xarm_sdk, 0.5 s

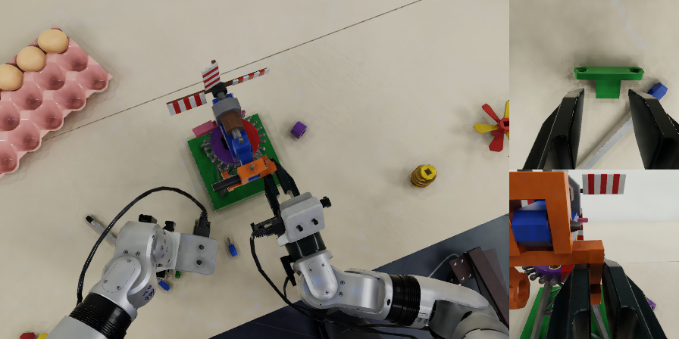R 327 -36 134, 100 6 4, 6 -100 0, 8. L 273 144 21, -4 -9 -100, -89 45 0, 33. Camera 141 53 829, 26 -9 -96, -33 -94 0
right.set_servo_cartesian([326.7, -35.7, 134.1, -0.6, -87.7, -176.0])
right.set_gripper_position(81)
left.set_servo_cartesian([272.8, 144.1, 20.5, -179.9, -5.7, -116.6])
left.set_gripper_position(342)

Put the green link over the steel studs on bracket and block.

right.set_servo_cartesian([326.5, -35.5, 134.1, -1.4, -87.8, -175.1])
right.set_gripper_position(0)
left.set_servo_cartesian([272.8, 146.6, 13.1, -180.0, -5.2, -116.8])
left.set_gripper_position(333)
